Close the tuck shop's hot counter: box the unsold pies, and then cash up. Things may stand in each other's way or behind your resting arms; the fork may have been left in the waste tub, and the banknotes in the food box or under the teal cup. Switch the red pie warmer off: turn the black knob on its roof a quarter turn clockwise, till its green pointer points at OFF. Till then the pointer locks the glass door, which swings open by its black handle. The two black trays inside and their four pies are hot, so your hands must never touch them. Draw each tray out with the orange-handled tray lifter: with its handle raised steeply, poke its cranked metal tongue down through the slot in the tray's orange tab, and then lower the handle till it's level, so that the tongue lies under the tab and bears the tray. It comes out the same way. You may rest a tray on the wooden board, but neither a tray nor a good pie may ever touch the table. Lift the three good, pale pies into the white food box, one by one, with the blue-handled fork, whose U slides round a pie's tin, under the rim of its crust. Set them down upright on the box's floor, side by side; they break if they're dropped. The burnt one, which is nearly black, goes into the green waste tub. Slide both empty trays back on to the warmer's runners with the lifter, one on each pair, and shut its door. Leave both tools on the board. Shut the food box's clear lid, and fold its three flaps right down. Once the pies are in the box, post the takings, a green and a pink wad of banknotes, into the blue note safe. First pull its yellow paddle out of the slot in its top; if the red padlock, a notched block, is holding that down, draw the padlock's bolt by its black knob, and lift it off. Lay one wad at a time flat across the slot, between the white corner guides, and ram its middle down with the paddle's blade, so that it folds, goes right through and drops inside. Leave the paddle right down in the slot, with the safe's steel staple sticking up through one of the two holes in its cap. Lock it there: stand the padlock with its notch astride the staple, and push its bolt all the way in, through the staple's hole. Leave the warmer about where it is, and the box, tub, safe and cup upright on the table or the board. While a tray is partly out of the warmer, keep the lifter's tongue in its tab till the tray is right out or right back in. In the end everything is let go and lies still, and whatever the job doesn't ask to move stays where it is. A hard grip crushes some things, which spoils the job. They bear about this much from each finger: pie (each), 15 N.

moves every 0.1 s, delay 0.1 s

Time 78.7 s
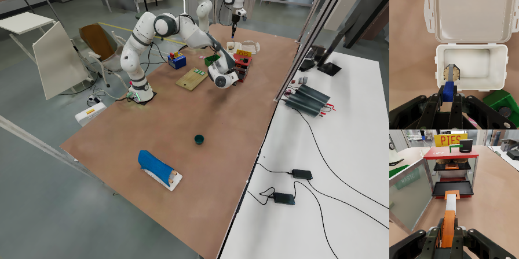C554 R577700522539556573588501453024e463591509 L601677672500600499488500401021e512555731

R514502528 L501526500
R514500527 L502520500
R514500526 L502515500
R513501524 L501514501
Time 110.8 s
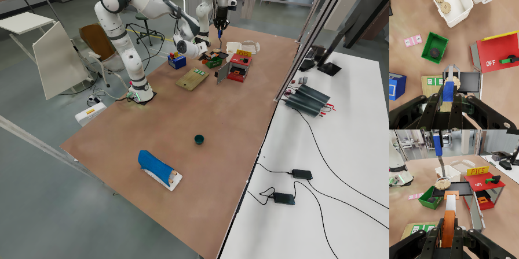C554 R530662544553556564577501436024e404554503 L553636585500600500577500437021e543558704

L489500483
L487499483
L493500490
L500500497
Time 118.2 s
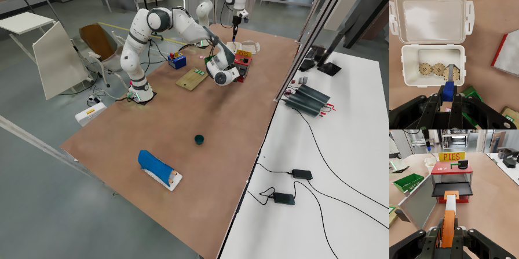C554 R574685514539554575589501454024e458583506 L597670641501600499488499401021e525554723

R513501525 L501534500
R512501524 L501533500
R513501524 L501526500
R513501524 L500520500
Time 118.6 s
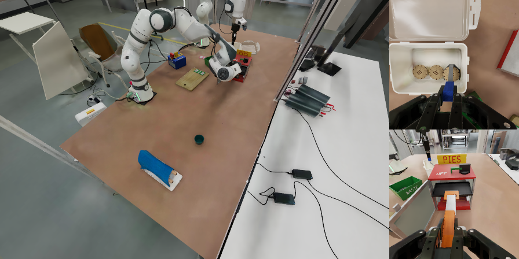C554 R579685524539554575589501454024e459585510 L597684641501600499488499401021e531554719

R513501525 L501515500
R513501524 L501514500
R512501522 L501508500
R511501520 L501502500
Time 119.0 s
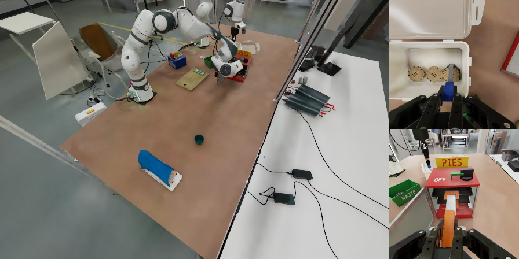C554 R584685535539554575589501454024e460588513 L597689641501600499488499401021e536554717

R508503514 L508499499
R506503510 L516499499
R503502504 L521500498
L521501498
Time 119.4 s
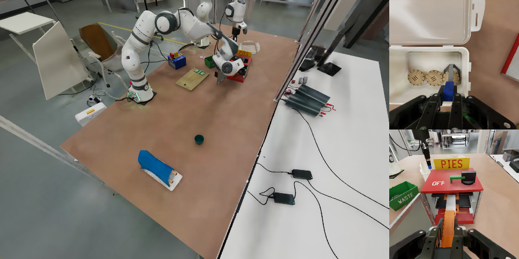C554 R587687539539554575589501454024e462589515 L602689640501600499488499401021e539554716

L519500498
L520499499
L512500500
L504500500
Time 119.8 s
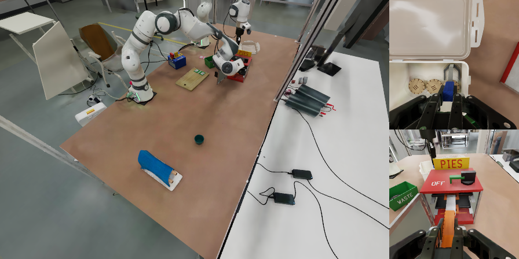C554 R587686539539554575588501453024e462590515 L610689639501600499488499401021e544555715

hold
hold
L500487501
L500474501
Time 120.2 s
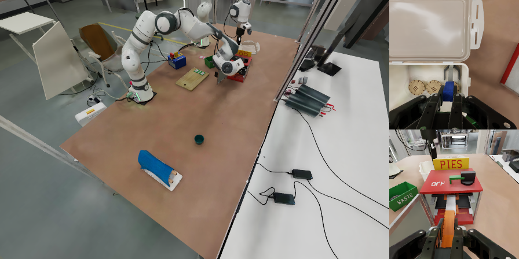C554 R587686539539554575588501453024e462590515 L609688639501600499488499401021e543555715

L499462501
L498462501
L498468500
L499481500
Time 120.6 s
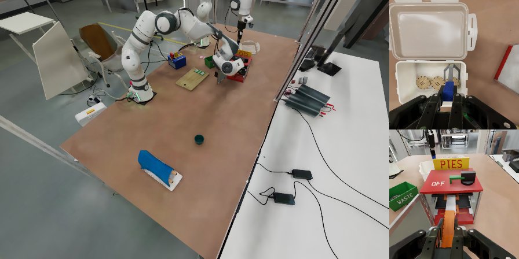C554 R587686539539554575588501453024e462589515 L610673639502600499488500401021e536554718

L498484500
L499485500
L499481500
L498484500
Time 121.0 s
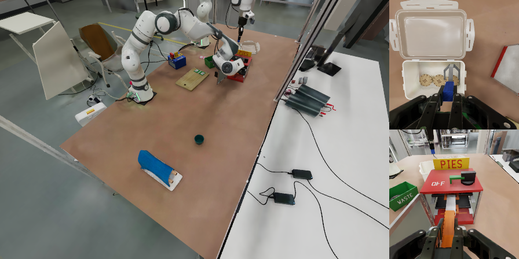C554 R587686539539554575588501453024e462589515 L610666639502600499488500401021e532554719

L498489500
L499491500
L499492500
L499492500
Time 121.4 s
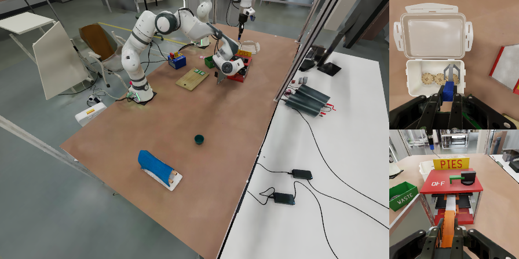C554 R587686539539554575588501453024e462589515 L609663639501600500488500401021e530553720

L499492500
L499491500
L498495500
L499498500
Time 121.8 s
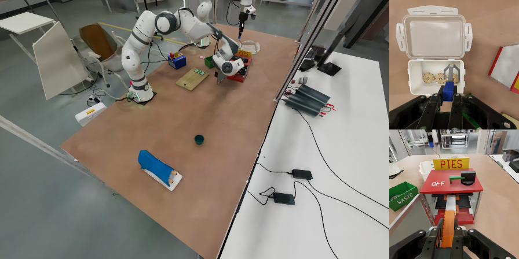C554 R587686539539554575588501453024e462589515 L609660639501600500488500401021e529553721

hold
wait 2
R500497500496500502490 L487500492
R501493501491500504490 L475500484
R502488503487500506490 L468500480500501500490
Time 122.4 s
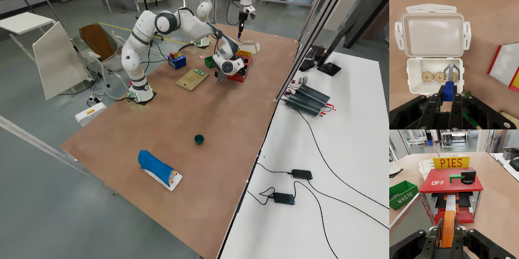C554 R587685539537559572588501453024e461589517 L605660636501600499487499401021e528553721

R502488505485500507490 L470500482
R502490503484500508490 L473500484
R503488504484500509490 L472501483
R504487505484500509490 L471500482500501500490
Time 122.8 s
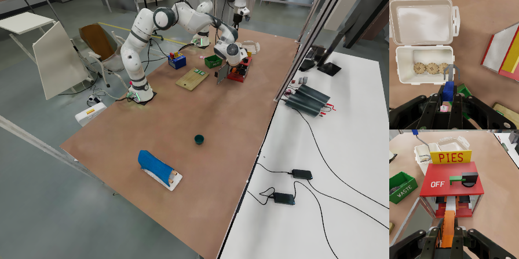C554 R587680541530577557588501453024e458587523 L592660629501600499486499401021e526554721

R504490505483500508490 L471500482
R505493505484500508490 L472500482
R505493506486500507490 L472500482500501500490
R505493505488500507490 L472500482
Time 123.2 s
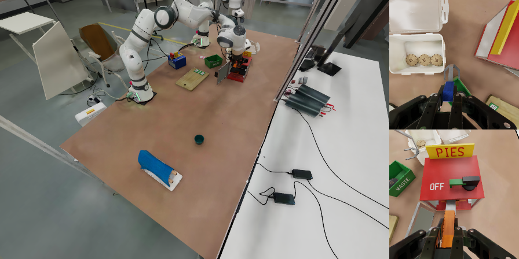C554 R589675544520590539588501453024e459590528 L580660622501600499484499401021e524554721

R504494504488500506490 L471500481
R503495505489500506490 L472500480
R504495506491500505490 L472501481500501500490
R503497503493500504490 L472501481
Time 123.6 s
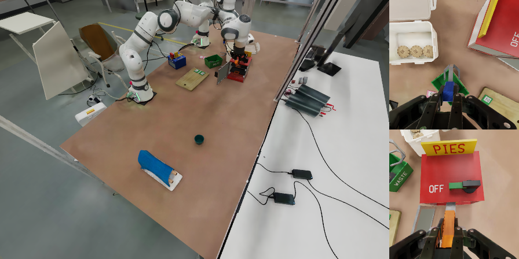C554 R590673546513596526588501452024e462596530 L568660615500600499483499401021e524554719

R503498502494500503490 L473500481
R501496501497499501490 L473500481
R500494500 L473500481500501500490
R498492495 L473501482
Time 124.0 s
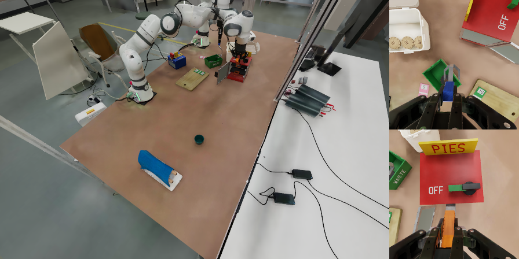C554 R591671546511597522588501453024e464600529 L556661607500600499482499402021e525554717

R495492493 L473501481
R494492493 L473501481501501499490
R494493493 L473500480
R493490490 L472500480
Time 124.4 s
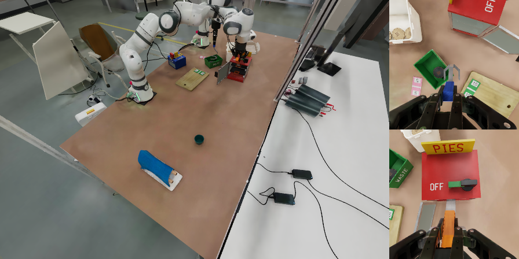C554 R589667543511597522588501453024e462596529 L544661600500600499481499402021e529555713

R492487487 L473500481500501500490
R489484481 L473501482
R486483478 L473500481
R490492486 L473500481
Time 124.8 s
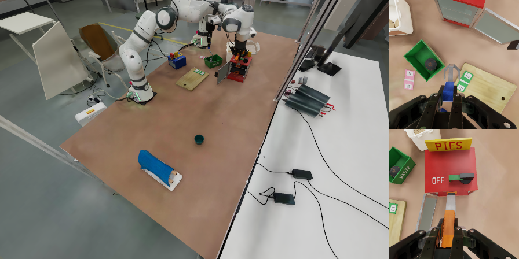C554 R586661535510597522588501453024e460592528 L532661593500600499480499402021e535556707

R496499497 L472500481500501500490
R501504503 L473500481
R501503502 L473499481
L473499481501501499490
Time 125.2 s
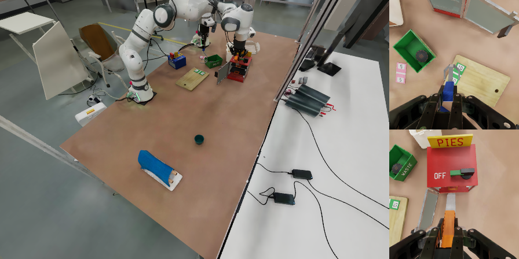C554 R584661534510597522588501453024e458589528 L520661586500600499479499402021e540559699

L473500480
L473500480
L473500480
L473499481500501499490
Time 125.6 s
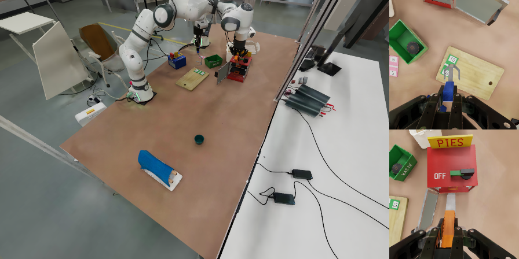C554 R584660534510597522588501453024e458589528 L508662579500600500478500403021e543564689

L473500481
L474500480
L474500480
L473499480500501500490
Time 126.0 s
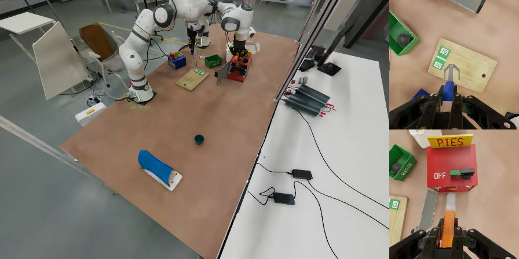C554 R584661534510597522588501453024e458589528 L496662571500600499476500403021e541570680

L473499480
L485499487
L489505490
L490508491
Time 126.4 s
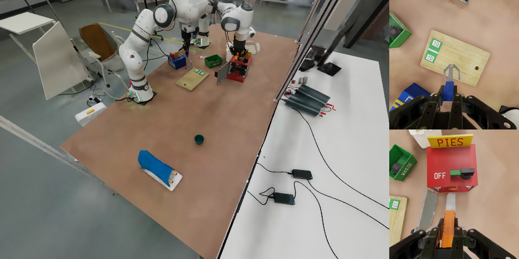C554 R584661534510597522588501453024e458589528 L488662566500600500475500403021e538576672

L485510489
L491511492
L500509497
L503509499
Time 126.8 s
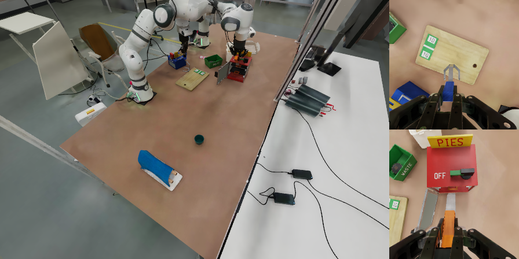C554 R584661534510597522588501453024e458589528 L484667564500600500476500403021e537579669

L500508499
L500508499
L501506498
L500507498
